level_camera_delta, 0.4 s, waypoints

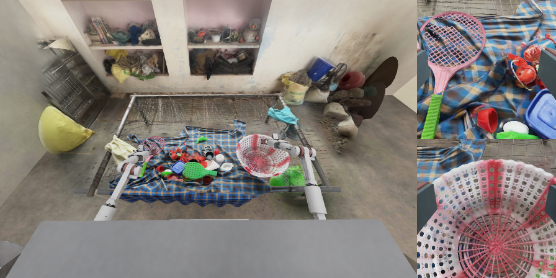R 402 772 592, 0 68 73, 100 -1 1, 78. L -402 798 532, -2 66 75, 100 -1 3, 78. Base. Camera 1065, 0 79 61, 100 0 0

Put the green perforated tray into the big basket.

R500500500 L500500500500500500500 B520498500
